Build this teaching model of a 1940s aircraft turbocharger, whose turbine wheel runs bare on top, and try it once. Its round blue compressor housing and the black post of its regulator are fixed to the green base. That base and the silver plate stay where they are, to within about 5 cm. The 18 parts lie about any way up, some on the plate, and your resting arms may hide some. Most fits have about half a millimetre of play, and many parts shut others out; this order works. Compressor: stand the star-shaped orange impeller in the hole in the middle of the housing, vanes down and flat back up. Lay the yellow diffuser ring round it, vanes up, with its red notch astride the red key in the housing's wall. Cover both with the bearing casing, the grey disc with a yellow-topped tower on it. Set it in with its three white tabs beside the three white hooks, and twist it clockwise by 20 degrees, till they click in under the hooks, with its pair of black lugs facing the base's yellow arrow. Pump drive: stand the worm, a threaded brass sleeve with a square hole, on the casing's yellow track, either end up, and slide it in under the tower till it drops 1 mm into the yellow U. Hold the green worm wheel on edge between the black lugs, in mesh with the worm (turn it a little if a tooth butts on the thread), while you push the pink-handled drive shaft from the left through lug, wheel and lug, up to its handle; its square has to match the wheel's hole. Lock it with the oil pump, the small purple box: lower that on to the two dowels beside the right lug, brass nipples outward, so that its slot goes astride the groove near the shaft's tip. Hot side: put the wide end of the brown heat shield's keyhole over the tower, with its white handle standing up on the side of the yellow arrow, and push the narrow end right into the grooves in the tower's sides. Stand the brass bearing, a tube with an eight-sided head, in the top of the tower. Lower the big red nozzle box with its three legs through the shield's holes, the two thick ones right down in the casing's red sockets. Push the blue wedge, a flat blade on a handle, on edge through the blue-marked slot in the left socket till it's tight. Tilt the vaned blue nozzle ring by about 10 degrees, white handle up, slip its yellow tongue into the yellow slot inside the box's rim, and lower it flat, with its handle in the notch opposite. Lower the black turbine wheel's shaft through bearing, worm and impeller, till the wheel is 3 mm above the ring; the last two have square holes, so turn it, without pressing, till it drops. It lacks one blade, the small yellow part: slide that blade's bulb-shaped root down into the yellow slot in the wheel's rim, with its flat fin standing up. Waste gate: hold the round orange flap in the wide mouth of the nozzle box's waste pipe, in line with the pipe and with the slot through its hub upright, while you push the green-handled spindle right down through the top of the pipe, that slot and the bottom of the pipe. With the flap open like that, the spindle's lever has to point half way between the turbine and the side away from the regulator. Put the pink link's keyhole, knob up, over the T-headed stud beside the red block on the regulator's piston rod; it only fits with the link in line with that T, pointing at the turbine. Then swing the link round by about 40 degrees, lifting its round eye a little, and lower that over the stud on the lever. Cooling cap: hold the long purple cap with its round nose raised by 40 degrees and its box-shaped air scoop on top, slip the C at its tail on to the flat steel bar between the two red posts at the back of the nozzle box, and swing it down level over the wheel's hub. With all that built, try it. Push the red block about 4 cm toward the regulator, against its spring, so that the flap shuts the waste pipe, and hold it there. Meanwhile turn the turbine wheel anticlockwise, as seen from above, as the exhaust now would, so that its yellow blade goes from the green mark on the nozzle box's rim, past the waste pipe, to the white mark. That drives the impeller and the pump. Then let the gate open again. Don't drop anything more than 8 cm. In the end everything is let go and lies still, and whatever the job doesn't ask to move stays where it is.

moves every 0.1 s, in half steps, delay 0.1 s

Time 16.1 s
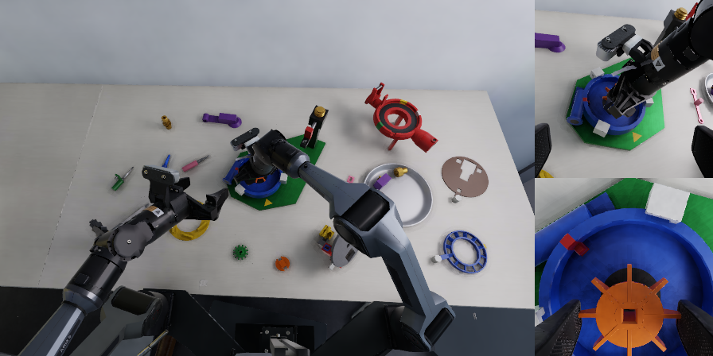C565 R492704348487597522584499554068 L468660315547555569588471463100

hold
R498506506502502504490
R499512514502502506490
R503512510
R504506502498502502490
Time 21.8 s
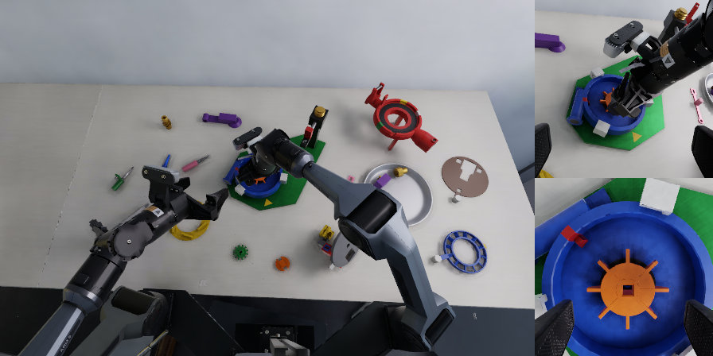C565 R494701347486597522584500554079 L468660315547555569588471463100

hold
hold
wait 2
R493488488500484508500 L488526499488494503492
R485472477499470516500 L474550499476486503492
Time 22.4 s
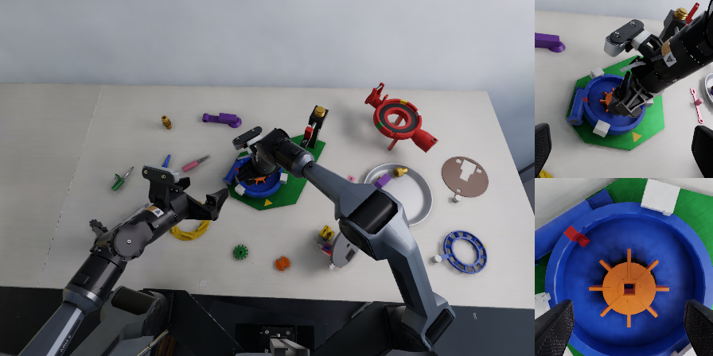C565 R494701345485597521583501556079 L467660315547555569589470464096

R471434452504446534500 L446598495457472512475
R466402438509430550500 L421636490441464521479
R472370429521428561500 L397658478432456530468
R478354431530432566500 L384660466430452534477
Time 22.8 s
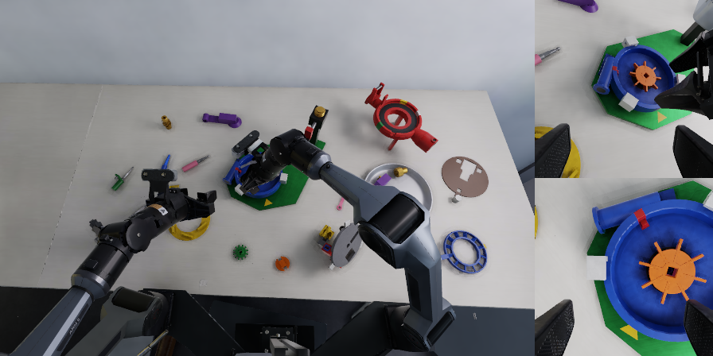C565 R490687333457590511556517581079 L458677315529576557595471490060

R495348440544446566500 L377644453434450538469
R507348448554456565500 L373630445440452541479
R538374470553478555500 L399598450454468535482
R566398490549496547500 L426570458468482528491
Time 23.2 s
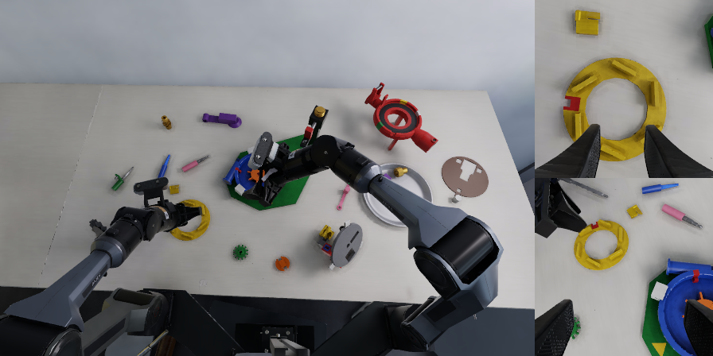C565 R491664322428568511526512596079 L441697310502594534598491519028

R607448518534522530500 L460538472481496515495
R636484538521538519500 L481520481488502509500
R649512542513546509500 L489510487494502504500
R648522540508548506500 L491508486494502502500
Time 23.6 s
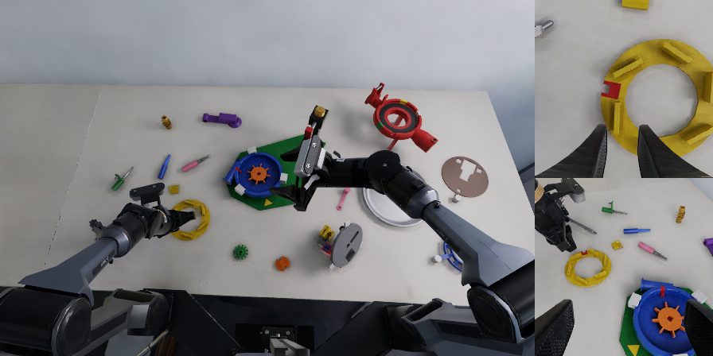C565 R512655323419549533537500593079 L436703307494597525597500524021

R616522526506538504500 L491506486494502502500
R585520515502530502500 L491506486
R546514507498518502500 L493506486
R522508507496510500500 L495506488
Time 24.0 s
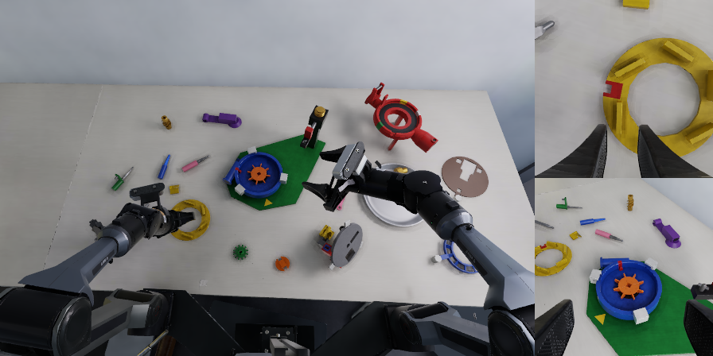C565 R527658326426547548553499585079 L435703307493597524597501523021

R510504507496506500500 L495504490
R506504506 L498502494
R506504506
R506504506
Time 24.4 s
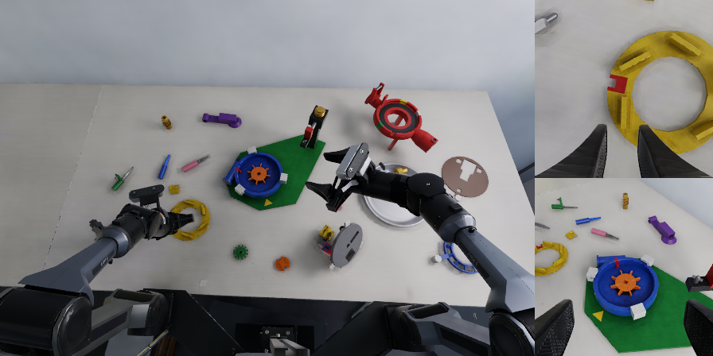C565 R528658326426547548554499584079 L435704305493597523597502523021

R504504506
R504504504
R502502502
hold
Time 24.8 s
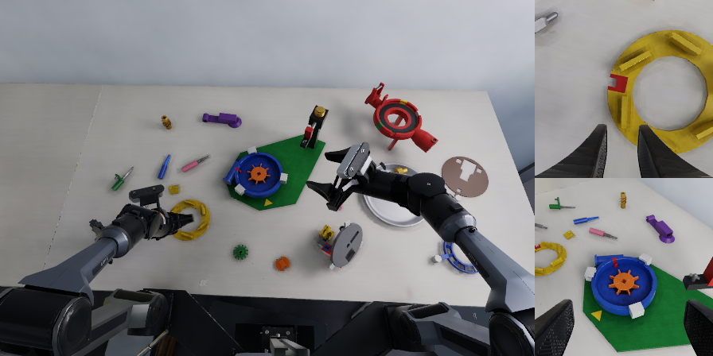C565 R528658327427548549555500583079 L435704305493597522597502523021

hold
hold
hold
L501512522508500500500
L504522542514502499500
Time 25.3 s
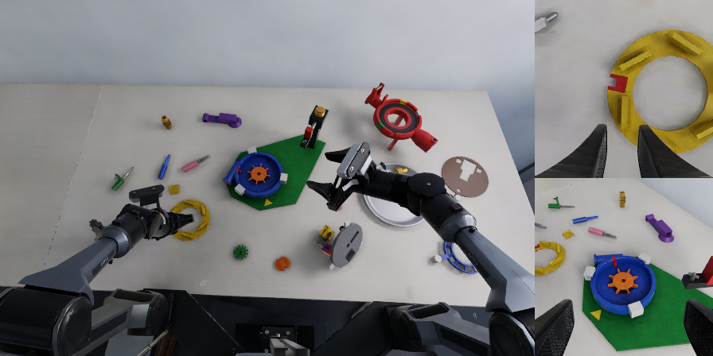C565 R528658327427548549555500583079 L435704306493597522597502523021

L504538544514502497500
L504548538510502497500
L499544518502502500500
L496534504498500500500
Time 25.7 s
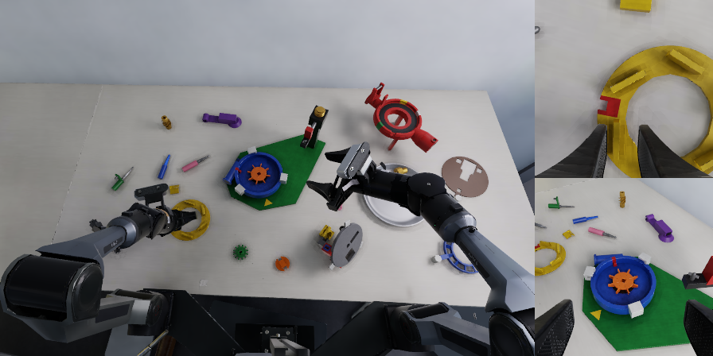C565 R528658327427548549555500583079 L435712310494596526597500522021

L496518498496500500500
L496508496496502500500
hold
hold
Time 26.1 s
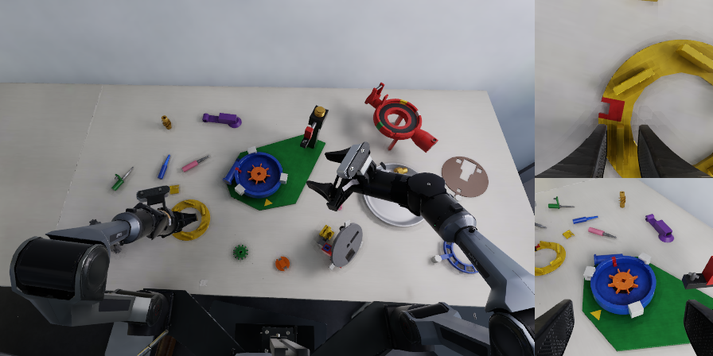C565 R528658327427548549555500583079 L434714310493597524598501521021

hold
hold
hold
hold
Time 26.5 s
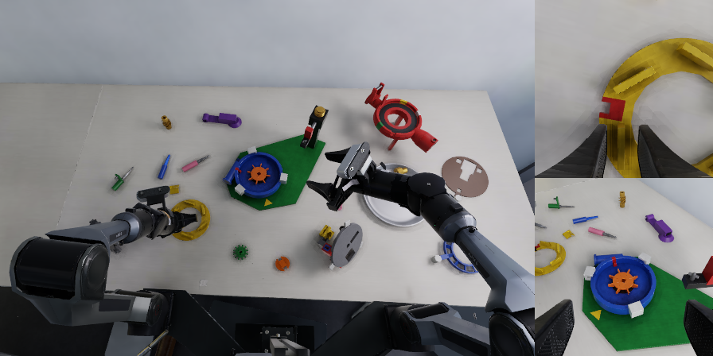C565 R528658327427548549555500583079 L434714309494597523598501521021

L500500502502498500479
L500500502502498500479
L502500502502500500493
hold
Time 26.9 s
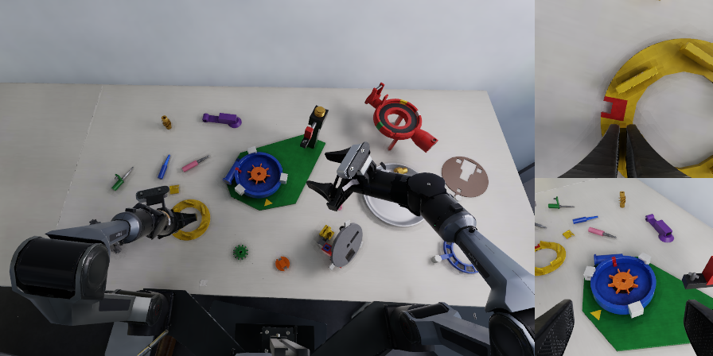C565 R528658327427548549555500583079 L434714309493597523597501523004

hold
hold
hold
hold
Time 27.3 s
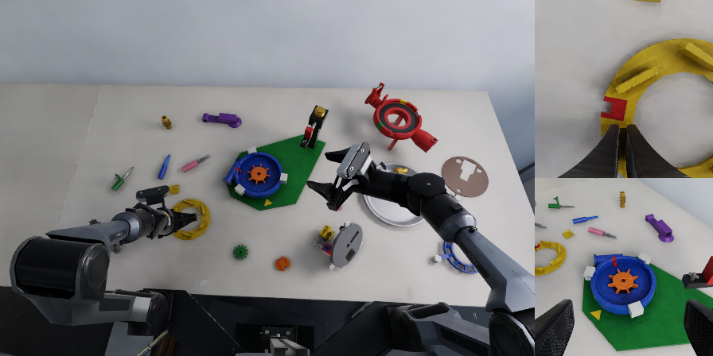C565 R528658327427548549555500583079 L434714310493597524598501522004

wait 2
L500494492496502502497
L499488486492502502497
L497474484492502502497
L499460490
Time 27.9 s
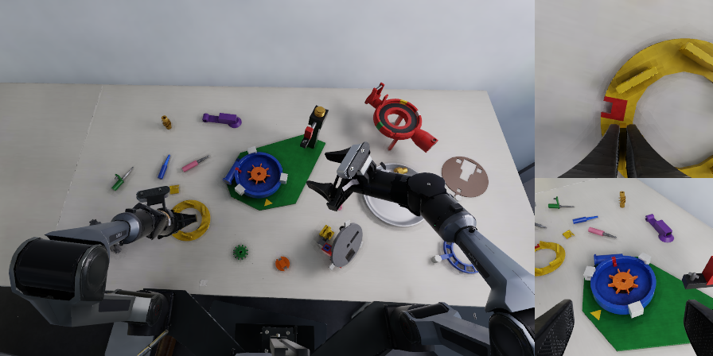C565 R528658327427548549555500583079 L434713308493597522598503520004

L500456504
L503460514506496498497
L505470518508496498497
L503478518508496498497
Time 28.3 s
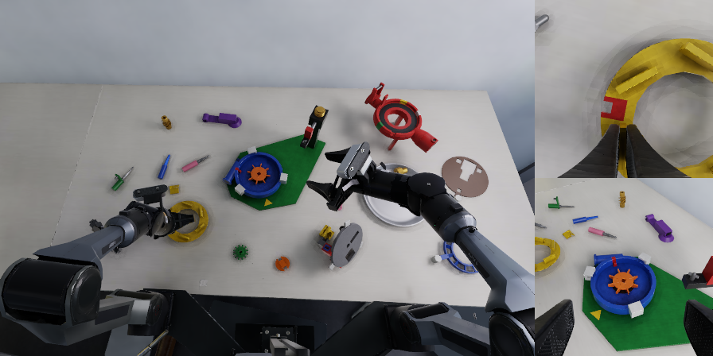C565 R528658327427548549555500583079 L434708308492597521598504520004

L503484516506496498496
L503486514504498498496
L503488512
L503488510
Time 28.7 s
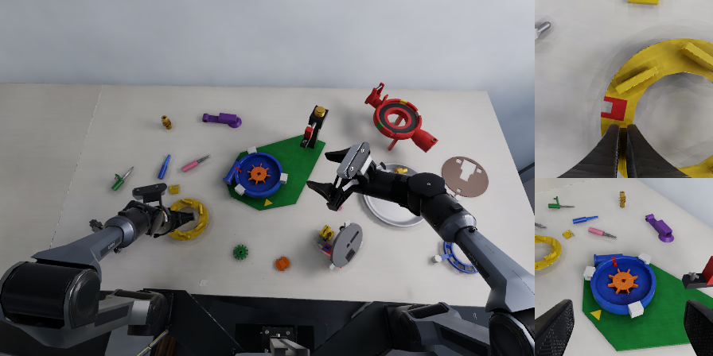C565 R528658327427548549555500583079 L434708308492597522598503521004

L503488510
L502490508
L502490508
L500494504
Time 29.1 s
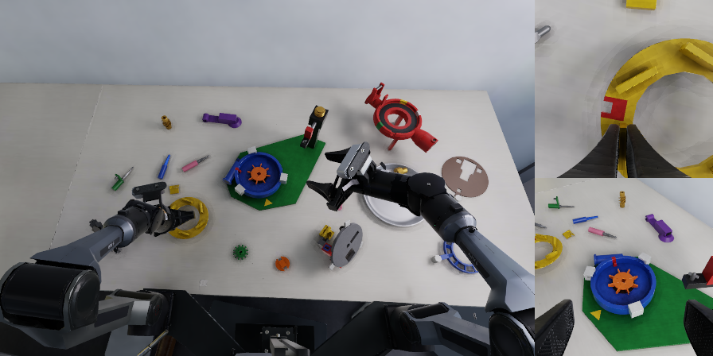C565 R528658327427548549555500583079 L434707309493597523598502522004

L500496502
hold
hold
hold
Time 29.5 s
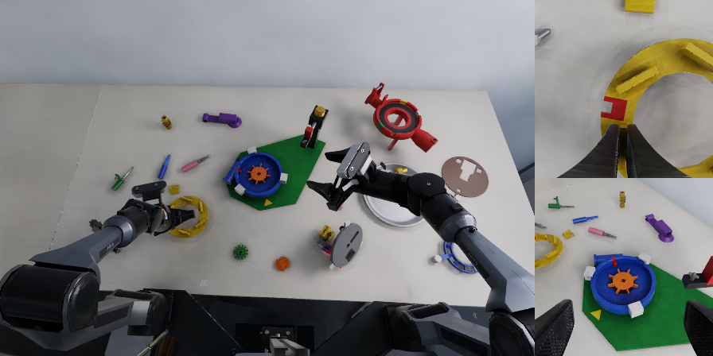C565 R528658327427548549555500583079 L434706309493597523598502522004

L505490514504500500496
L509478526508500498496
L521450557518502497496
L532430578524504497496
L555428593522506497496
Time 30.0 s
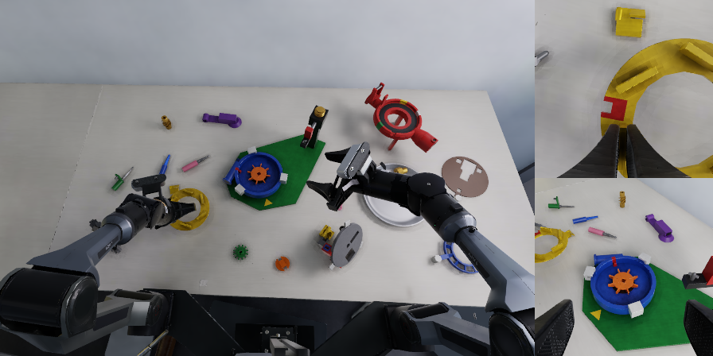C565 R528658327427548549555500583079 L437700317494595531598499521004

L572434596514508497496
L597466587498512498496
L613498578486516503496
L626524563480518505496
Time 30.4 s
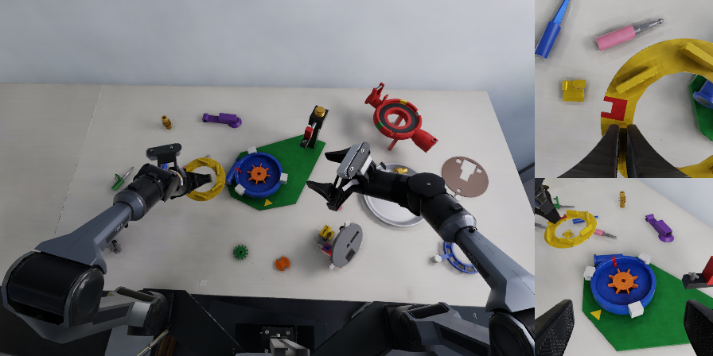C565 R528658327427548549555500583079 L451691334498593536599497514004

L633534553478518505496
L626538539482516505496
L616538530484514503496
L591538519490510503496
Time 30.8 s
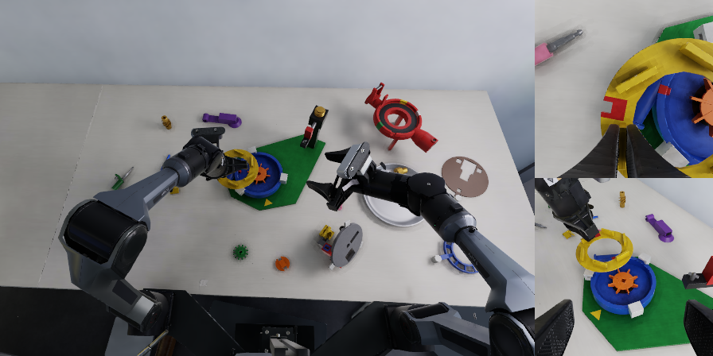C565 R528658327427548549555500583079 L473695343499596527600500503004

L573534514492508502496
L547532509496504500496
L531528508500504500496
L514524501
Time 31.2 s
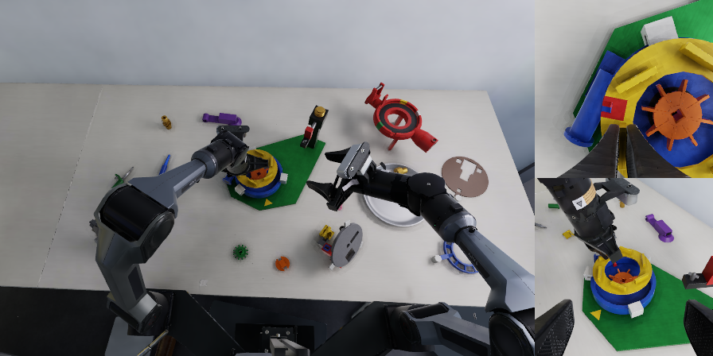C565 R528658327427548549555500583079 L482700345500597525600501499004

L508520500500500500496
L504516500
L502514498
L502514498
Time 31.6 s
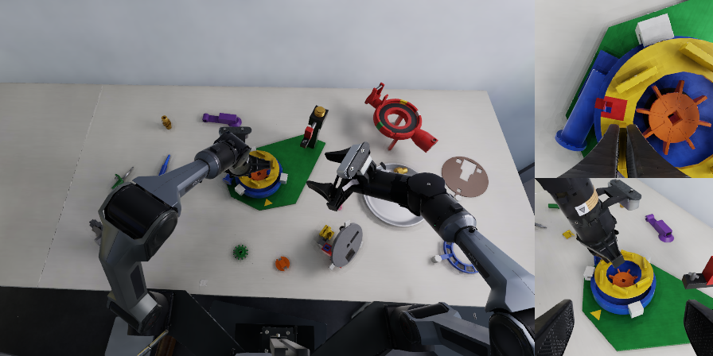C565 R528658327427548549555500583079 L483700346500597525600500499004

L502512500
L502512500
L502510498
L502506498
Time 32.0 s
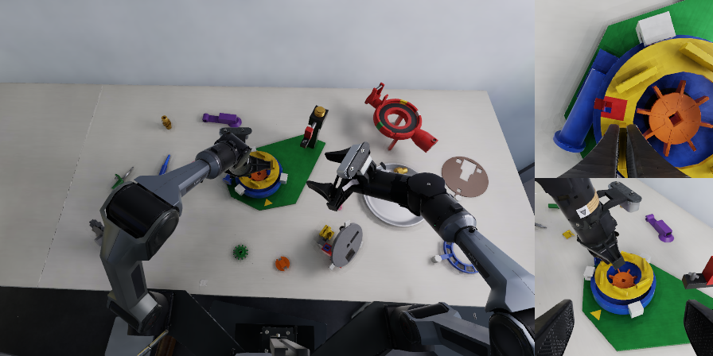C565 R528658327427548549555500583079 L483702346500597525600500499004

hold
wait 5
L500508502
L500514502500502500496
L498514500
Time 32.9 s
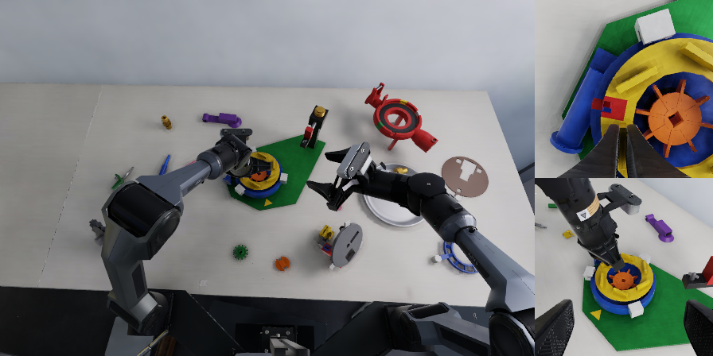C565 R528658327427548549555500583079 L483703345500597525600500499004

L498512500498500500496
L498508502
L500508504
L500508504
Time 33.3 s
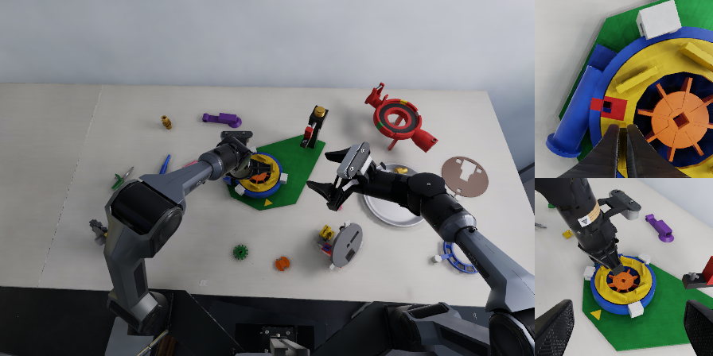C565 R528658327427548549555500583079 L483705345499597524600501498004

L498508502
L498504502
hold
hold
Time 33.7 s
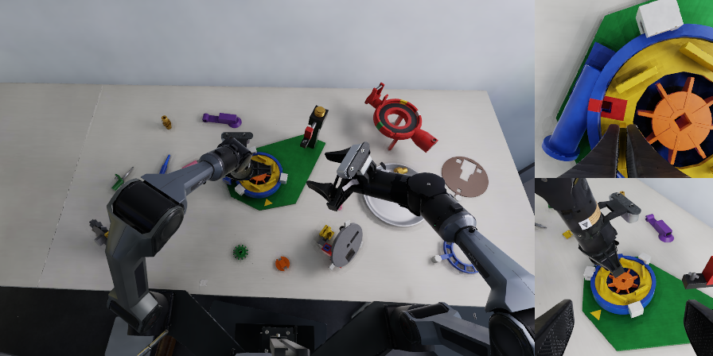C565 R528658327427548549555500583079 L483706345500597524600501498004

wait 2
L500508506502500498496
L502516508504502498496
L500518506
L498518502500500500496
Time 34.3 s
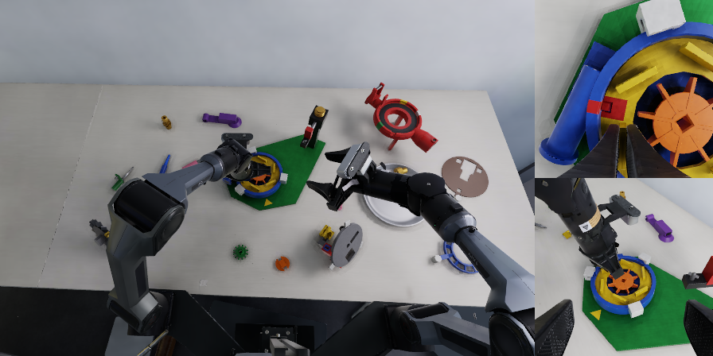C565 R528658327427548549555500583079 L483708345500597524600500497004

L498510502
L498504502
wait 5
L498502500500500500514
L498502500500500500506
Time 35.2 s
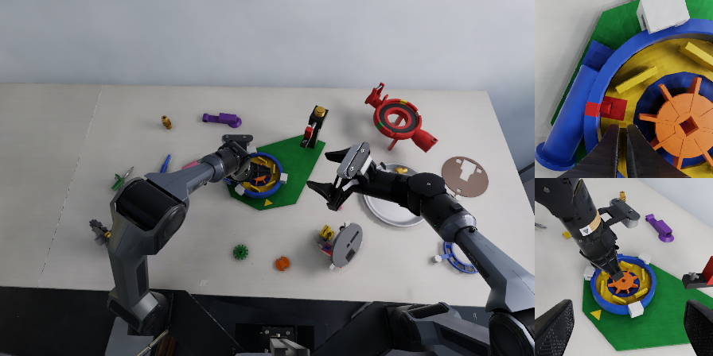C565 R528658327427548549555500583079 L483709345500597524600500497007

hold
hold
L500494500
L500494500
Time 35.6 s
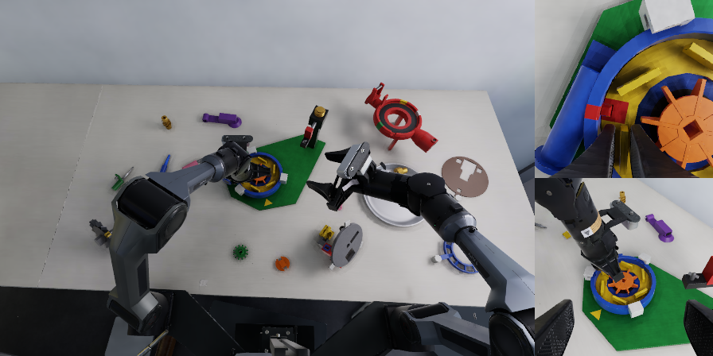C565 R528658327427548549555500583079 L483710345500597524600500498010

L500496500
L500496498
L500496500
L500490496
L500484492498500502500
L497470484
L497460480496500502500
L501454484
L505456486
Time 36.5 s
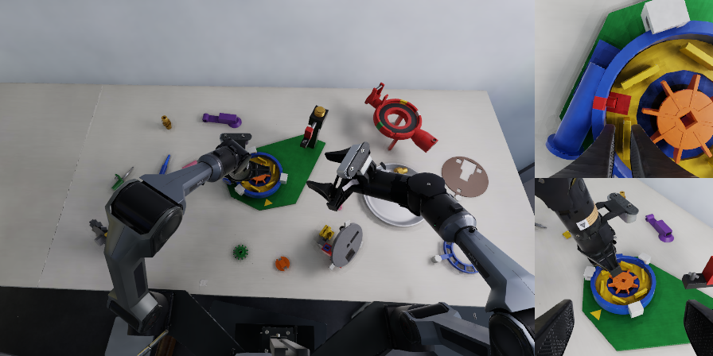C565 R528658327427548549555500583079 L481705344499597524600502499010

L510470493502502498500
L514480499504502496500
L516490499504502496500
L514494499
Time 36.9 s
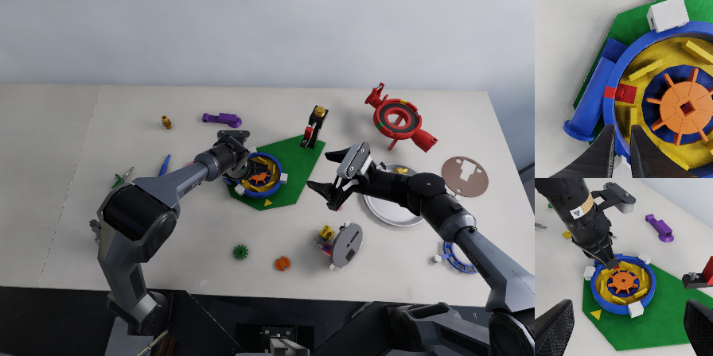C565 R528658327427548549555500583079 L481702343498597523600503499010

L514494499
L514494499
L514494499
L510496499
L508496500
L504498500
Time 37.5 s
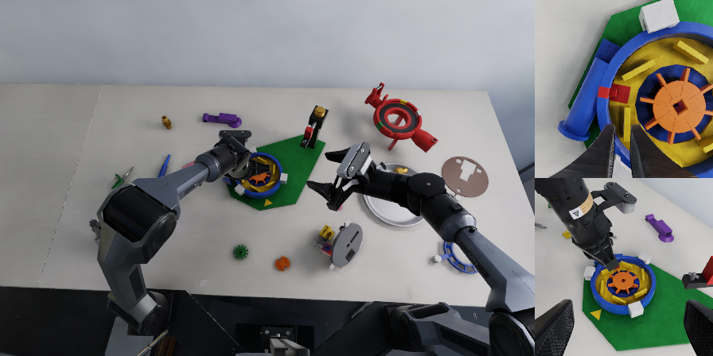C565 R528658327427548549555500583079 L482701343499597525600502498010

hold
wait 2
R505490490498496502500 L515492487496498492500
R509478479494494502500 L531484474491494486500
R522458465492494502500 L561462450484490473507
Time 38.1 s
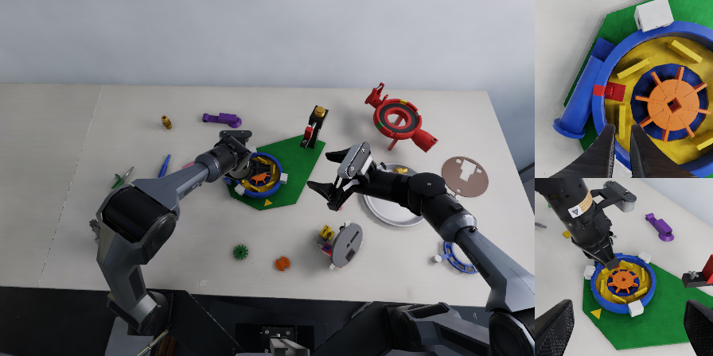C565 R529658326427549548555501583079 L485700342503597523600497500010

R534438456494494502500 L582446431478486465507
R536440466500496502500 L595454411464482460511
R533448476504498500500 L598472394452480459508
R522466491506500500500 L591504379434476462510
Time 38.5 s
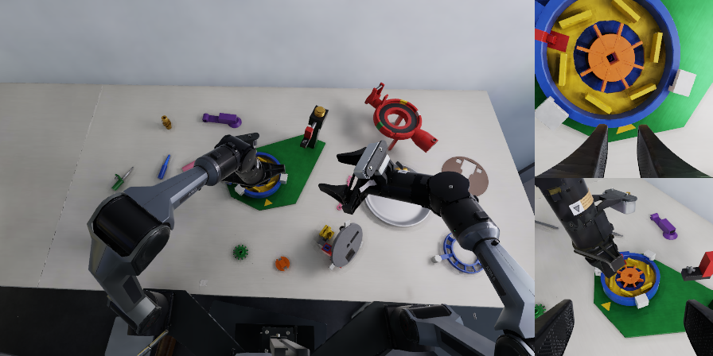C565 R535650321426549546554503584079 L499692329522597509597477512023

R512478499506502500500 L587526369420474464507
R504486500 L585532369412470467509
R502488500 L585534369406470469506
R502488500 L586516383406468467505
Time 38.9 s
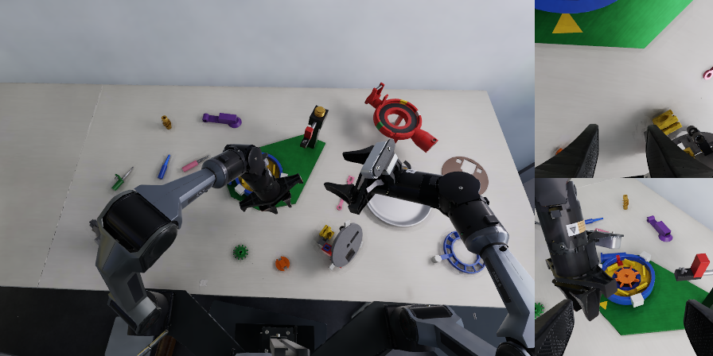C565 R536648321426549547555502584079 L515695311544586475585468542035

R502488500 L588498399408466465500
R502488500 L584488427416464467500
R502490500 L579486447424464468500
R502492498 L554494465443474479500
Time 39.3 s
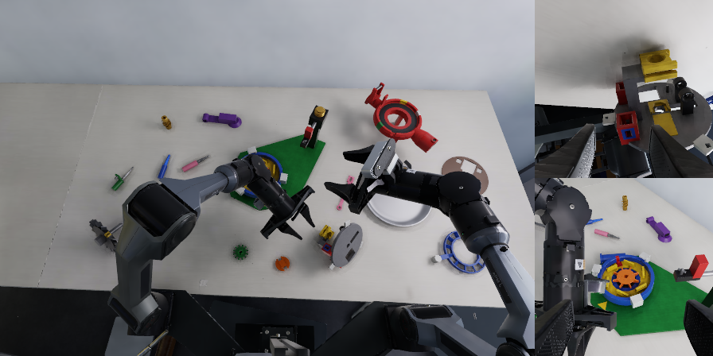C565 R536648321427548548555501584079 L529693299567559454567479571037

R500496498 L533500474459484486500
L511506481478494495500
L499510482486502499500
L495510484492504500500
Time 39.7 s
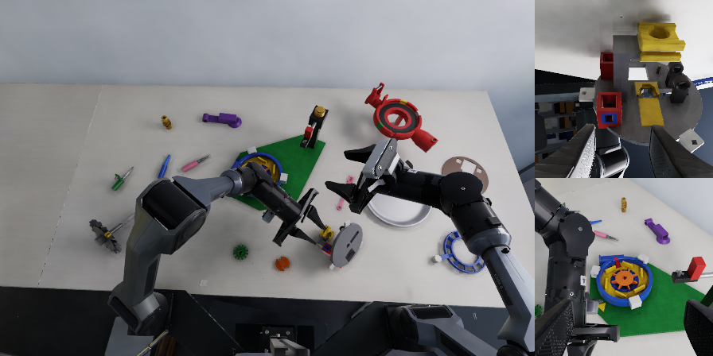C565 R537647321427548548555500583079 L533693297574549453560486579037

L495510486492504500500
L495508486492504500500
L495508486492504500500
L495508488494504500500
L495508486494504500500
L495506490494504500500
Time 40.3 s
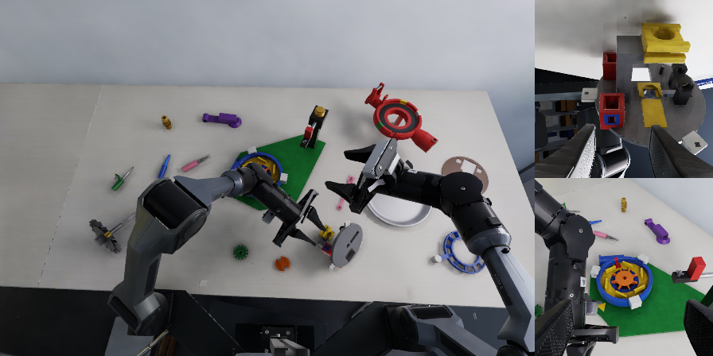C565 R537647321427548548555500583079 L533694297573548451561488579037

L496504492
L498502496
hold
hold
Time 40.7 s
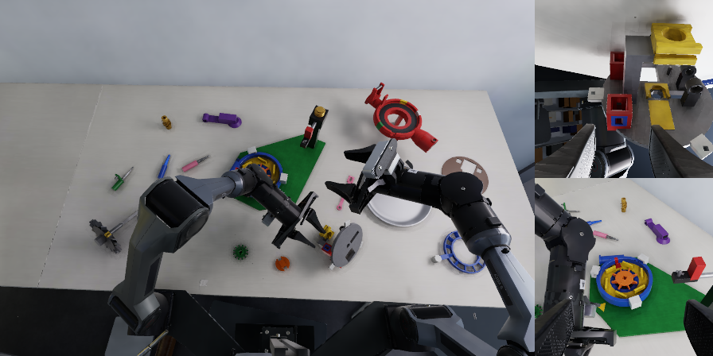C565 R537647321427548548555500583079 L533694296573547450561489578037

hold
L512508495
L525516489
L539524480
L549526479
L541518484
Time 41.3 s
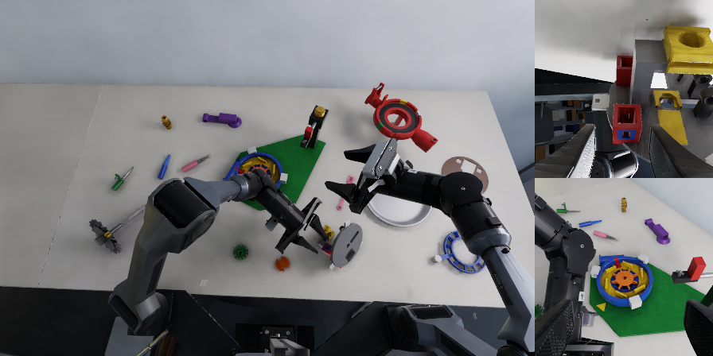C565 R537647321427548548555500584079 L537698291571547447563491577037

L529510488502498498500
L518502499
L512500505
L510496507
